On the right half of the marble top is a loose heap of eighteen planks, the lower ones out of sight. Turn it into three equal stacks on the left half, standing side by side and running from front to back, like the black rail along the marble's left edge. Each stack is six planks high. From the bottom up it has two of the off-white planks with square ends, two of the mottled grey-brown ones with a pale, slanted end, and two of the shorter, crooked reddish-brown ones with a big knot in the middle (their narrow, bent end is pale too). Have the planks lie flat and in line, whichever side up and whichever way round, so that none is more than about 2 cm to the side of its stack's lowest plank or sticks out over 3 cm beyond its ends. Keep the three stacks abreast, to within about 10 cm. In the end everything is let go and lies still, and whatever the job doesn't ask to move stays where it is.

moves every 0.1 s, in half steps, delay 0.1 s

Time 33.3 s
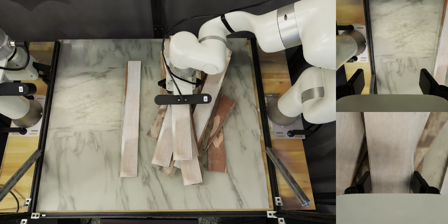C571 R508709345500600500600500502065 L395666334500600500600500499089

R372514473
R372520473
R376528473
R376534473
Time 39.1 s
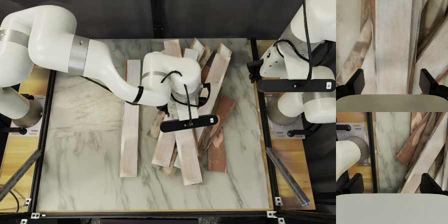C571 R572666334500600500600500499089 L508712324500600499599501515089

L496532499
L499520497
L498514499
L500506500500500500466
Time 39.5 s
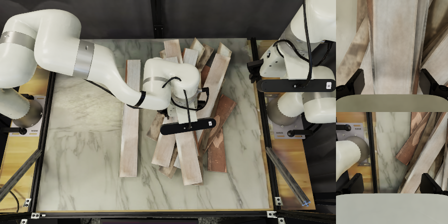C571 R572666334500600500600500499089 L508717324499600499599501515089

L500502500500500500466
L500502500500500500475
L500502500500500500492
L500502500500500500491
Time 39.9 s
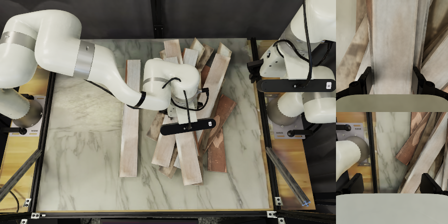C571 R572666334500600500600500499089 L508718324499600499599501515065

L500502500500500500491
L500482500
L500462500
L466444505
L429436509501502498490
L391466514500506500490
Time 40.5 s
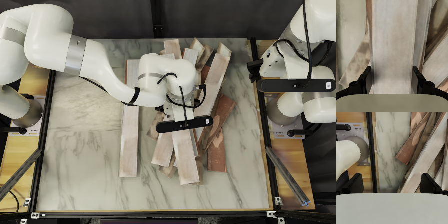C571 R572666334500600500600500499089 L503710324499600499599501514065

L371496517500508500490
L355518518501508503490
L358520517502508501490
L359528520500508500490
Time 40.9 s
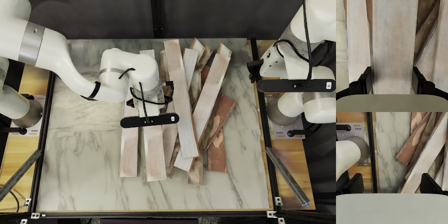C571 R572666334500600500600500499089 L477710327500600499600500508065

L362532519500510500490
L360536516502508501490
L362538517502506501490
L378552516
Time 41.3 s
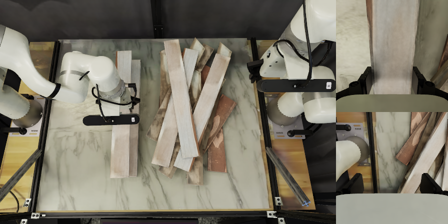C571 R572666334500600500600500499089 L452716330501600500600499502065

L393566513
L435564509
L475556504
L496530501
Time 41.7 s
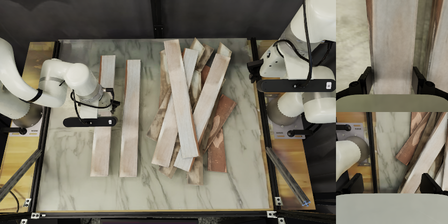C571 R572666334500600500600500499089 L432729333501600500600499501065

L496510501
hold
hold
L502512501
L502526501
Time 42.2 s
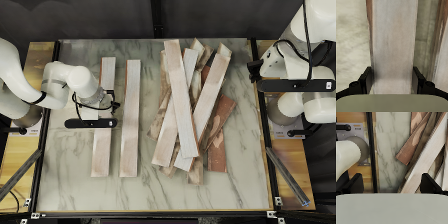C571 R572666334500600500600500499089 L432732333500600500600500501065

L497530501
L497526501
L498514499499500502514
L498506499499500502512
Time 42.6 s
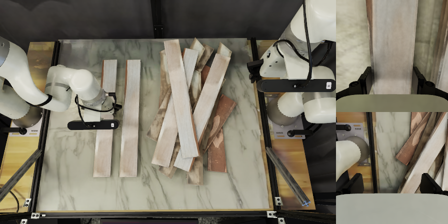C571 R572666334500600500600500499089 L432737333500600500600500501066

L502500501500500500509
hold
L502476501
L500452500
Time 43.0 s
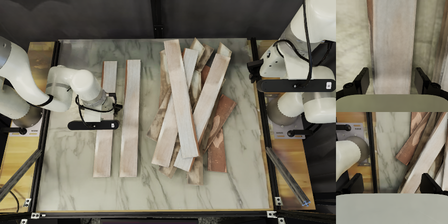C571 R572666334500600500600500499089 L432737333499600500600501501075

L512408502499500496513
L516378502499500496513
L576398508500498494509
L622436514
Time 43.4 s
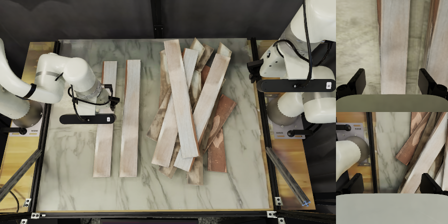C571 R572666334500600500600500499089 L434719333499600500600501501087

L638470518500494500500
L644484518500492500500
L644490518500494500500
L644490518500492500500
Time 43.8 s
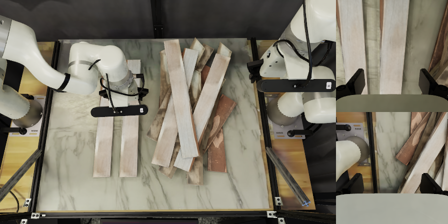C571 R572666334500600500600500499089 L458712336499600500600501504088

L646492518501492498500
L647490516501492498500
L643494517500494500500
L640496518501496498500
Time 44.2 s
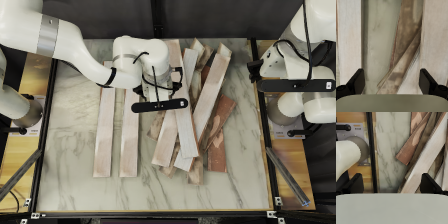C571 R572666334500600500600500499089 L491710340498600500599502510088

L602510513
L567522509
L530516506
L508504503
